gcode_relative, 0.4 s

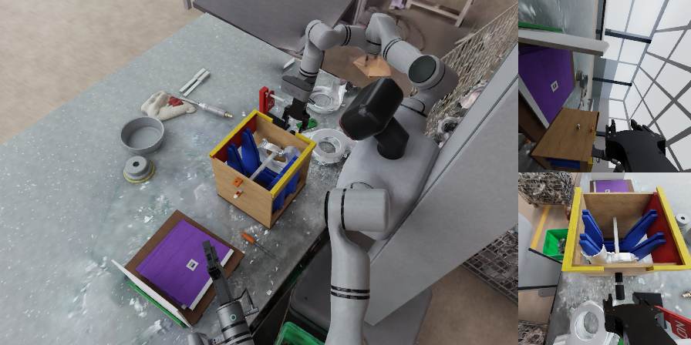R 319 -135 183, 1 26 -97, 100 -5 0, 55. L 241 401 291, 81 -58 4, 6 16 99, 44. Camera -27 595 1090, 31 -46 -83, -83 -56 0

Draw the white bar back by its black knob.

T1 G91 G1 X0.0 Y0.0 Z0.0 A0.0 B0.0 C0.0 S55.0
T2 G91 G1 X5.6 Y-9.3 Z2.1 A2.9 B-1.8 C-2.1 S44.2
